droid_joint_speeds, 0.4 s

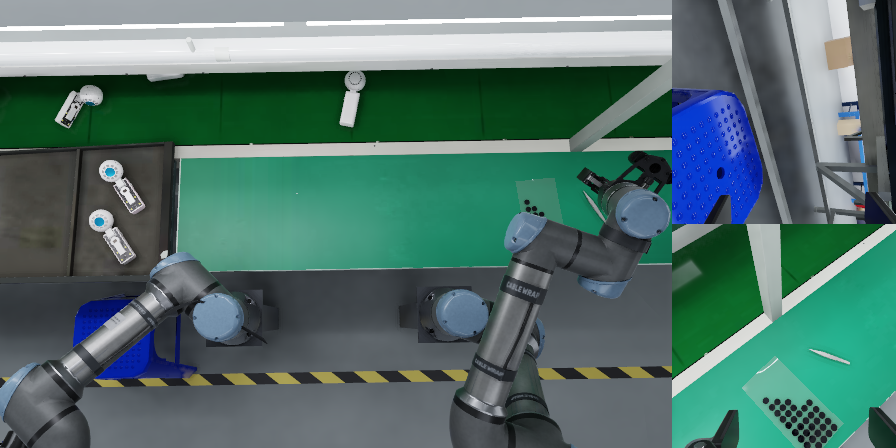R joints -110 -54 -112 -77 81 16, 257 -589 411, 36 -30 -88, -63 -77 1, 88. L joints 45 -158 -55 -120 61 83, -211 888 -83, 90 -20 -39, 35 -21 91, 88. Camera -17 6 1494, 19 0 -98, -2 -100 0

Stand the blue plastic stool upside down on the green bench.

[0.00, 0.00, 0.00, 0.00, 0.00, 0.00, 0.00, 0.29, -0.61, 0.22, -0.15, -0.15, 0.14, 0.00]
